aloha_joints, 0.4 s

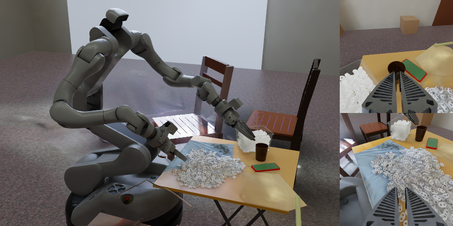R joints -76 -42 5 -130 9 -43 47, 406 -146 66, 41 58 -71, 82 -58 0, 20. L joints 24 33 39 -101 -66 42 41, 693 107 117, 78 -13 -61, -16 -99 0, 10. Base. Camera 883 -1600 854, -33 88 -34, 94 35 0
[0.414, 0.576, 0.675, -1.768, -1.156, 0.733, 0.716, 0.08, -1.320, -0.729, 0.087, -2.265, 0.149, -0.758, 0.816, 0.16, 0.000, 0.000, 0.000]

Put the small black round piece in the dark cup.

[0.220, 0.463, 0.665, -1.543, -1.277, 0.934, 0.749, 0.06, -1.320, -0.729, 0.087, -2.265, 0.149, -0.758, 0.816, 0.17, 0.000, 0.000, 0.000]
